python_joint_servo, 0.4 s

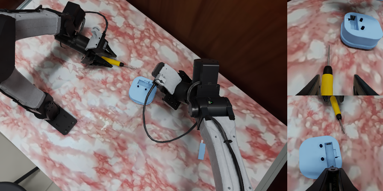R joints 38 110 82 -32 -36 -49, 298 50 118, -6 71 -70, 99 10 2, 13. L joints 18 101 45 -39 62 86, 279 247 55, 23 -85 -48, -93 -34 16, 40. Camera 150 0 757, 14 10 -99, 61 -79 0
right.servo_j([0.663, 1.927, 1.426, -0.565, -0.636, -0.847])
right.gripper.move(0.013)
left.servo_j([0.317, 1.771, 0.794, -0.686, 1.075, 1.493])
left.gripper.move(0.040)

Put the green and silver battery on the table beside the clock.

right.servo_j([0.506, 1.704, 1.135, -0.565, -0.245, -0.457])
right.gripper.move(0.000)
left.servo_j([0.375, 1.683, 1.040, -1.197, 0.877, 1.882])
left.gripper.move(0.041)
